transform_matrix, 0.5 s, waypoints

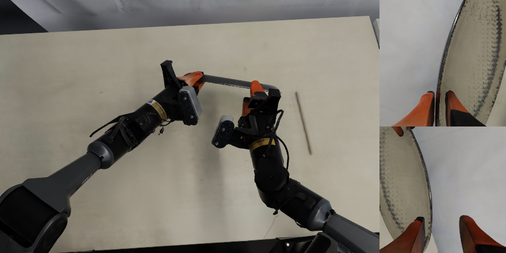R 332 -163 295, 95 1 -31, 30 -26 92, 34. L 409 -56 243, 67 -71 -22, -55 -28 -78, 7. Camera 1 -12 982, 36 -2 -93, -6 -100 0
right matrix: 0.072 0.301 0.951 0.332 0.966 -0.259 0.009 -0.163 0.249 0.918 -0.309 0.295; gripper: 0.034
left matrix: -0.489 -0.555 0.673 0.409 -0.651 -0.281 -0.705 -0.056 0.580 -0.783 -0.224 0.243; gripper: 0.007

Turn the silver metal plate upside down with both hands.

right matrix: 0.518 0.424 0.743 0.300 0.756 -0.633 -0.166 -0.239 0.399 0.648 -0.649 0.247; gripper: 0.035
left matrix: -0.731 -0.159 0.664 0.399 -0.679 0.074 -0.730 -0.141 0.067 -0.985 -0.162 0.194; gripper: 0.000
